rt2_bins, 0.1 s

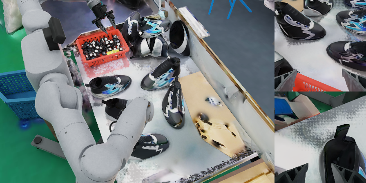R 204 -286 146, -19 -2 -98, 37 93 -9, 29. L 349 368 233, 28 -69 -67, -93 -38 0, 57. Camera 67 -703 1146, 23 54 -81, 92 -38 0

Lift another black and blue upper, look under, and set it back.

0 129 128 132 128 128 128 167 128 128 128 128 128 128 76
